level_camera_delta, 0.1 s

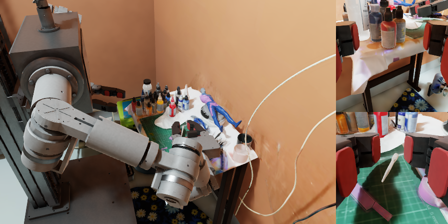R 78 836 957, -15 29 95, 99 1 16, 48. L -264 827 1144, 97 9 -21, -21 5 -98, 106. Camera 884, 0 62 79, 100 0 0

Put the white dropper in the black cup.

R500499503501500500501 L499499497500500499499
